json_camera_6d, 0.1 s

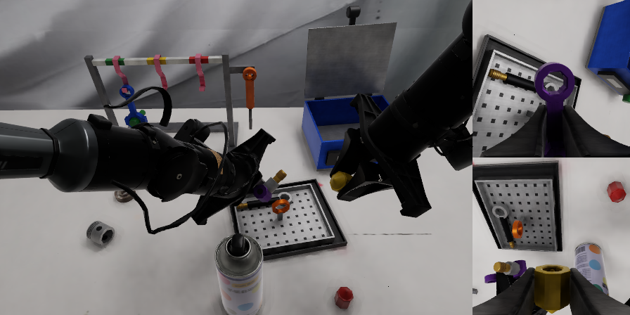R 140 32 400, -37 61 70, 8 77 -64, 26. L 26 41 507, 47 17 87, 62 -76 -19, 13. Camera 480, -5 -73 -68
{"right": {"position": [0.140, 0.032, 0.400], "rotation": [0.925, 0.186, 0.332, 0.075, 0.767, -0.638], "gripper": 0.026}, "left": {"position": [0.026, 0.041, 0.507], "rotation": [-0.627, -0.626, 0.463, 0.622, -0.760, -0.186], "gripper": 0.013}}

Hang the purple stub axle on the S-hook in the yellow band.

{"right": {"position": [0.116, 0.012, 0.390], "rotation": [0.849, 0.414, 0.327, -0.083, 0.717, -0.692], "gripper": 0.014}, "left": {"position": [0.020, 0.017, 0.482], "rotation": [-0.701, -0.536, 0.470, 0.438, -0.844, -0.310], "gripper": 0.000}}
